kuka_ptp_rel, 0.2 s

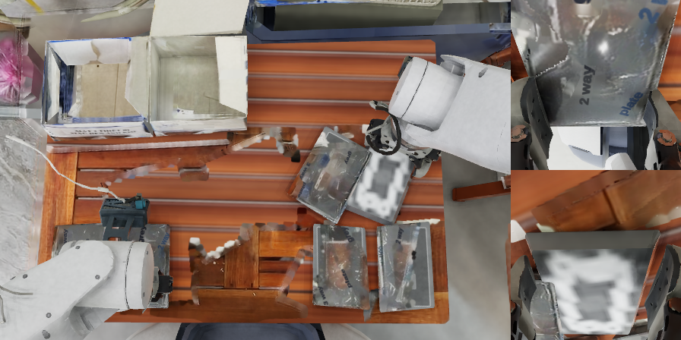R joints -2 -73 -55 -70 80 37 21, 441 -174 11, 1 0 -100, -34 -94 0, 86. L joints 93 -48 -44 -115 48 51 -73, 201 206 15, 0 0 -100, 6 -100 0, 73. Camera 166 31 988, 23 2 -97, 7 -100 0

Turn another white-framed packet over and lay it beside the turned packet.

R: PTP_REL {A1 0.03, A2 0.02, A3 0.00, A4 -0.13, A5 -0.01, A6 0.00, A7 -0.20}
R: GRIP(43.5)
L: PTP_REL {A1 -0.02, A2 0.00, A3 0.00, A4 0.03, A5 0.01, A6 0.04, A7 -0.05}
L: GRIP(86.4)
